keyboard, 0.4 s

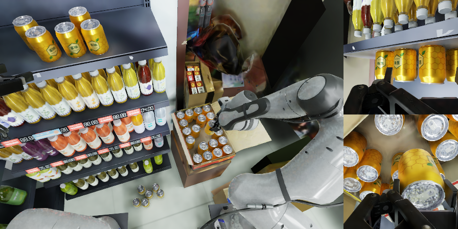R 248 967 556, -31 95 9, -36 -3 -93, 64. L -402 343 359, 32 45 84, -94 2 35, 89. Camera 410, 0 84 55, 100 0 0

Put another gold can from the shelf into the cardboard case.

R> a1 f20 s1 e3 l1 x40 L> a6 w23 x1
